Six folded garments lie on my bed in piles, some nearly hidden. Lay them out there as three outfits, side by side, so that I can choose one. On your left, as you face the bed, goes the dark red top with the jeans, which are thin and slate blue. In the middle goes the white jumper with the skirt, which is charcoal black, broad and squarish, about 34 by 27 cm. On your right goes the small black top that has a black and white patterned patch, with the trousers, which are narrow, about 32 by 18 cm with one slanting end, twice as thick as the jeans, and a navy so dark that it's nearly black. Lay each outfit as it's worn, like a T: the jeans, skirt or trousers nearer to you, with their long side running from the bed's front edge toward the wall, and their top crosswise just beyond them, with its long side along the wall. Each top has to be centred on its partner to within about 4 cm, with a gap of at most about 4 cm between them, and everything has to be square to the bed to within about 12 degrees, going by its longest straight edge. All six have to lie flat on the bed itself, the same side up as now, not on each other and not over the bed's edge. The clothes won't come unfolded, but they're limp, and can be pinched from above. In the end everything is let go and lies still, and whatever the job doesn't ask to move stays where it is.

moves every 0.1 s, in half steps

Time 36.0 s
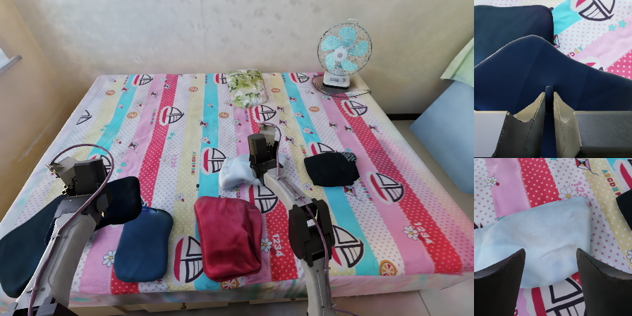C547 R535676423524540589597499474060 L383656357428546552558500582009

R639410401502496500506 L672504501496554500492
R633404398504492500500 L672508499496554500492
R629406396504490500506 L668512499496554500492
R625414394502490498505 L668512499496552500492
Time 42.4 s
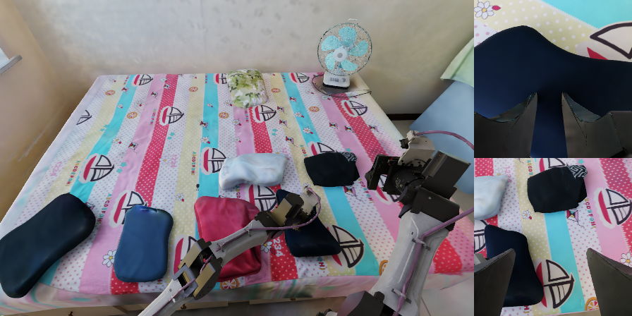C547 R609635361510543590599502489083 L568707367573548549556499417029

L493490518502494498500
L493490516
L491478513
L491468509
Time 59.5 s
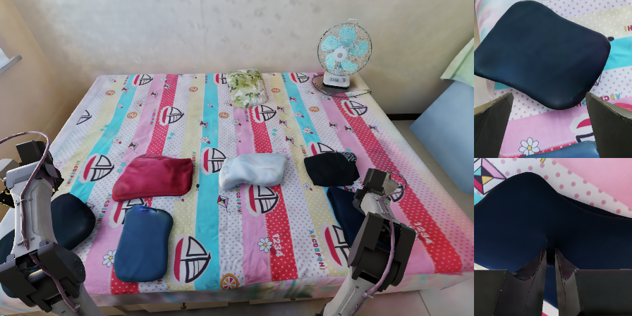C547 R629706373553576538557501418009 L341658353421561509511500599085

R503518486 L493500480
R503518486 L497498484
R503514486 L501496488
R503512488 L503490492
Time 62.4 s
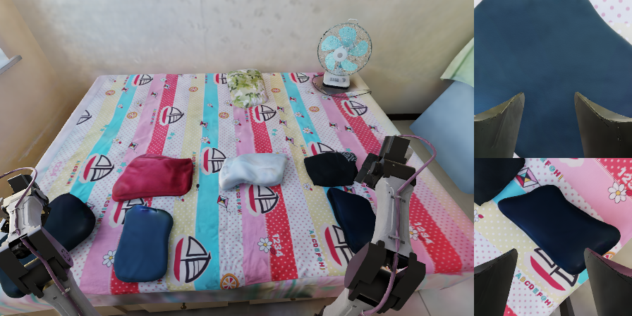C547 R619658369547572552577496436079 L317699348431572492487499599058

R448330533531448490507 L510602499497500490500
R454358529529456492507 L510598497495500490500
R458390525522462495500 L510592497495500490500
R467430522516470499500 L512574497495500490500
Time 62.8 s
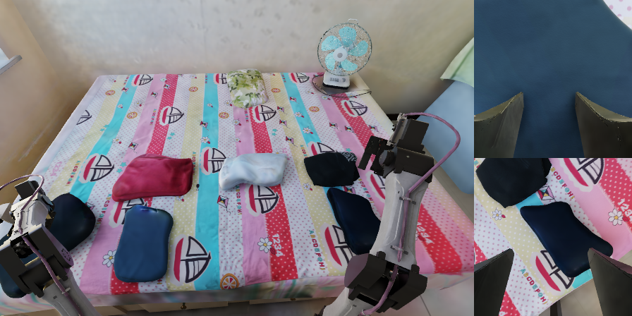C547 R615640370540565565586497449086 L316706348431572492487498599058

R474456522514478501500 L512568497495500488500
R481470519512484501500 L514568497495500488460
R483468515512488501500 L514566497495500488460
R483468513512490501500 L516568501497500486460
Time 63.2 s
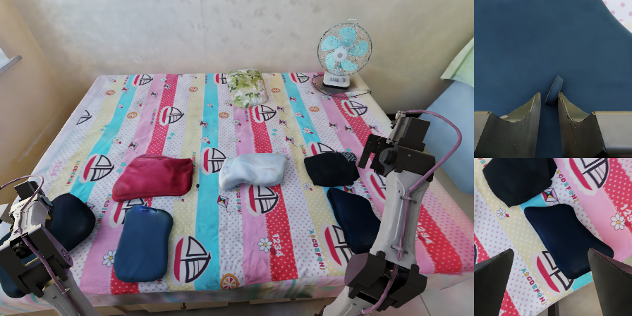C547 R614639371538564567588498452086 L315706347430571491486499599018

R485468513512490501500 L520568503497502486480
R487470511510492501500 L520568501497502486485
R489476509508494501500 L520566501497502486485
R494488506 L520566499495502486485
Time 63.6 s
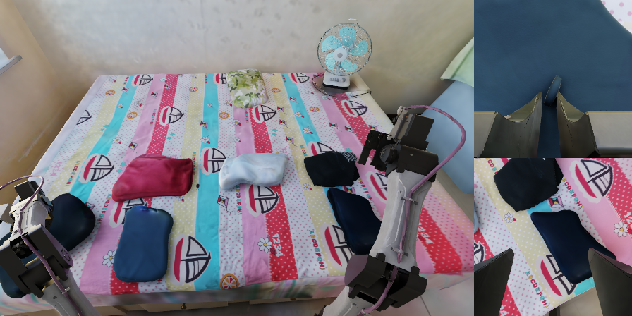C547 R613635373535561571589500455086 L315706348430571491486498599016

R496500504 L520566501495502486490
L520566501497502486490
L520566501497502486490
L520566499495502486490
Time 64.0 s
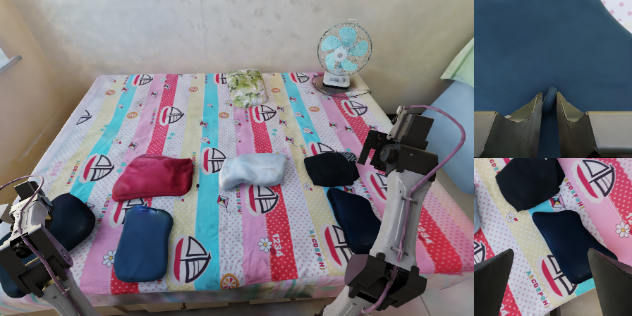C547 R612635373534561571590501456086 L315706348430571491486498599016

L520566499495502486490
L520566501497502486490
L520566499497502486490
L520566499495502486490
L520562501495506486490
L520558501495512486490
L520552501495524486490
L520544501495534486490
L520532501495546484490
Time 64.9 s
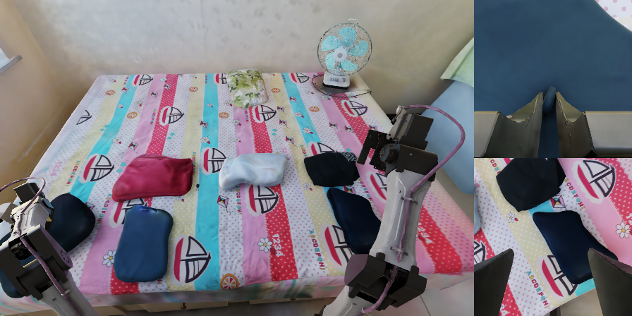C547 R612635373534561571590501456086 L315706348429570497495499600014

L520522501493556484490
L520508501493558484490
L522496501493558486488
L522460501493544490490
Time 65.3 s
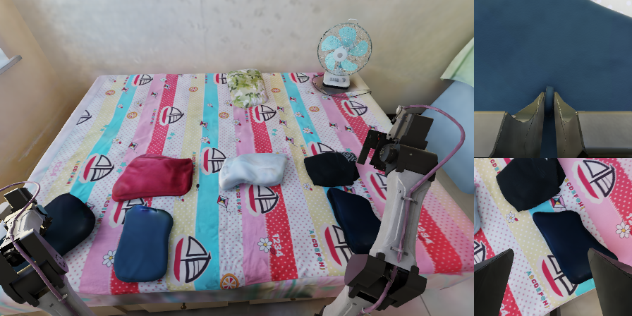C547 R612635373534561571590501456086 L316706348433573513519499598010

L522422501495530492490
L528374508498524498491
L527330518508522505491
L558306528513532511491
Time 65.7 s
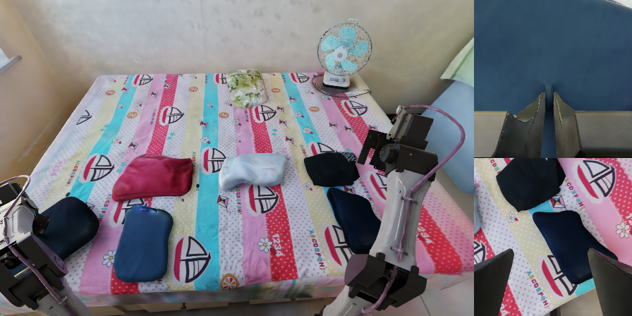C547 R612635373534561571590501456086 L322697345443581513529505596009

L588296534517540513492
L620300542517550515492
L641306551519558515492
L657332550521564515492
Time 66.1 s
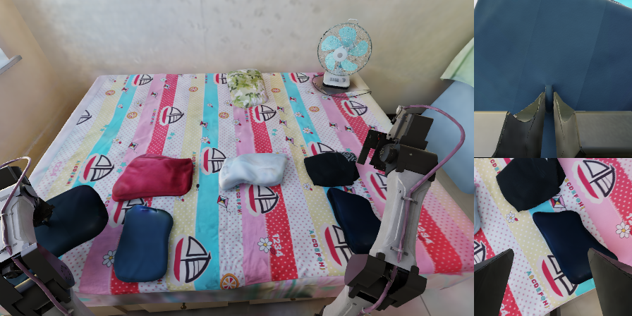C547 R612635373534561571590501456086 L340675348447580528550503587009

L666362539517566511492
L678404530513568509492
L687436522508570505492
L691462520506570502492
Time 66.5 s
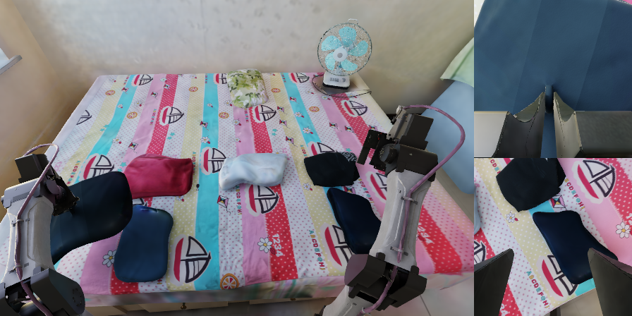C547 R612635373534561571590501456086 L365663352456578546573501569009

L691470520508570503492
L689476518508570503492
L687476518512568503492
L687476518512568503492
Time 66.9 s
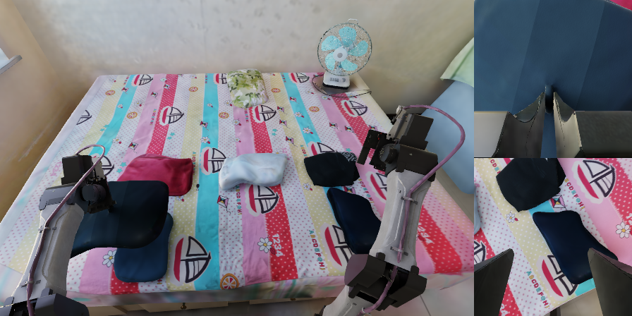C547 R612635373534561571590501456086 L396665355476579557592501538009

L687478514512568501492
L688480512512566501492
L688482508510566499492
L688482504510566499492
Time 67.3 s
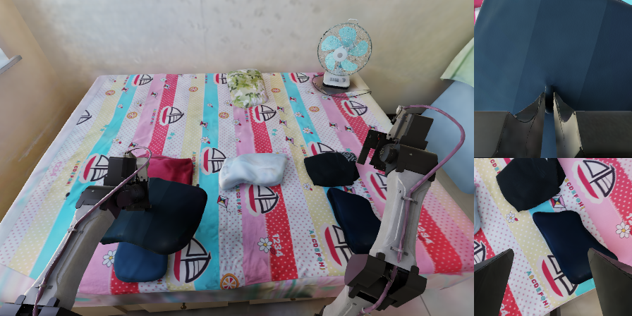C547 R612635373534561571590501456086 L426666358497578562600501504009

L688482506510566497492
L688488508508566497492
L690492512506566496492
L691484516510566495492
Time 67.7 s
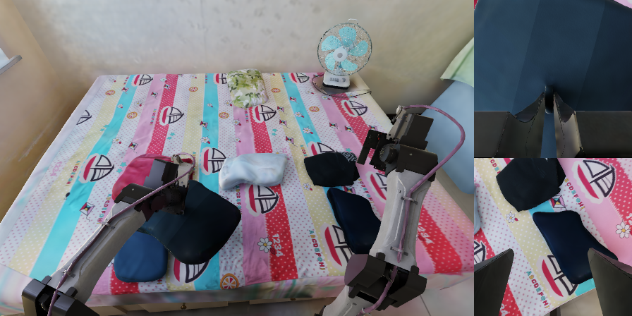C547 R612635373534561571590501456086 L459671357520580557594500466009

L695474519514568493492
L695482515513568491492
L696494513513568491492
L690514508511566491492
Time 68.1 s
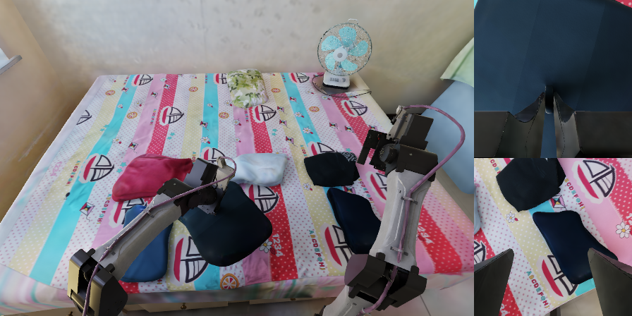C547 R612635373534561571590501456086 L489676360538579547578500437009

L686528504511566491492
L672540503509562491492
L664546505509560489492
L644540505509554489492
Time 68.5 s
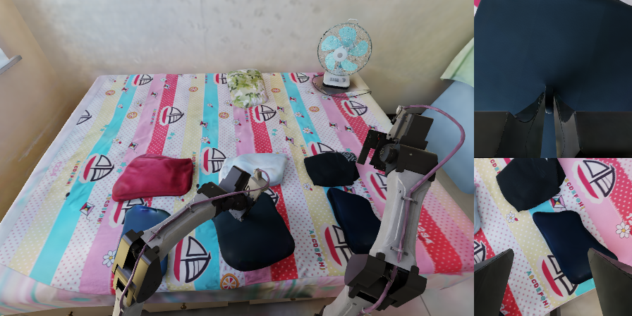C547 R612635373534561571590501456086 L513692361550580533557498418009

L630530504509548487492
L606516501511540487492
L588506502511532485492
L564506504511524487492
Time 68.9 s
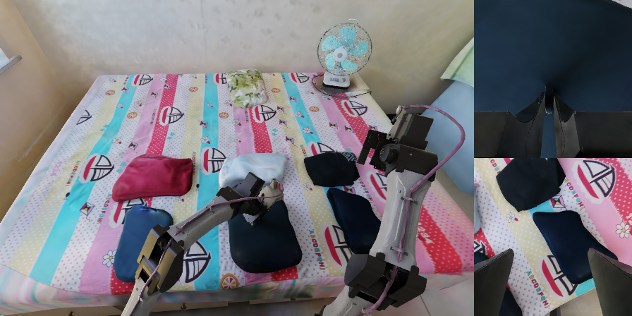C547 R612635373534561571590501456086 L524702362554580526545498411009

L550514509509518487492
L537518512507514488492
L529524510505512490492
L524520504501512492492
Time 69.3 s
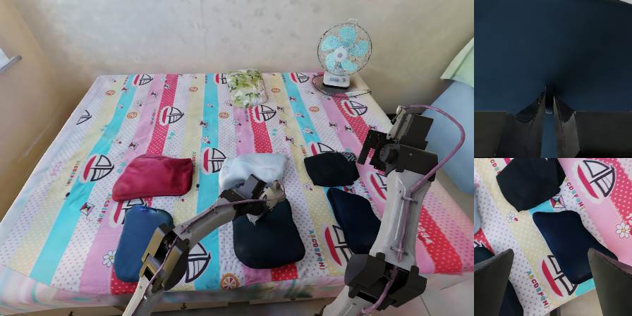C547 R612635373534561571590501456086 L527706365558577527542500409010

L520512495500510494492
L521506491498510494492
L519502491498510494492
L519502491500510494492
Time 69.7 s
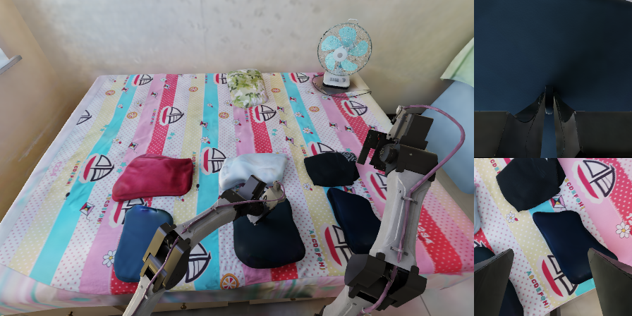C547 R612635373534561571590501456086 L528707365558577526541500409010

L519502491500510494492
L516502493498508496492
L510504493498506498492
L508500497
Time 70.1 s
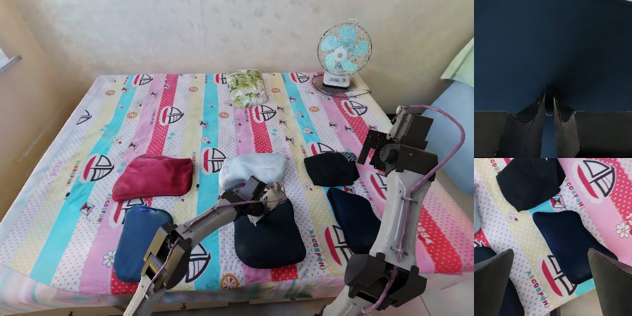C547 R612635373534561571590501456086 L529708365560576525538500408010

L506494498
L504492500
L504492500
L504492502
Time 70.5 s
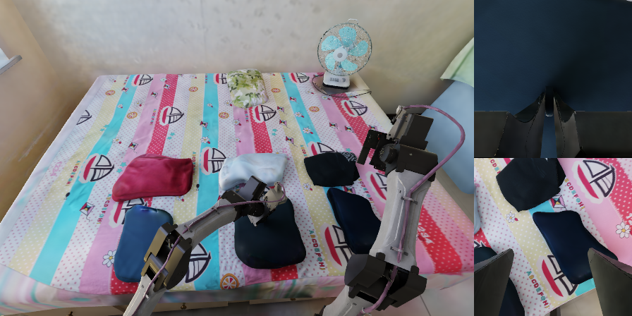C547 R612635373534561571590501456086 L529708365560576524538499407010

L502492502
L502494502
L502494502
L502494502
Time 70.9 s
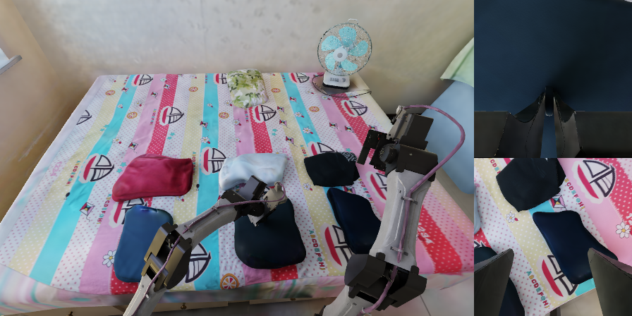C547 R612635373534561571590501456086 L529708365560576524537499407010

L502496502
L502496502
hold
hold
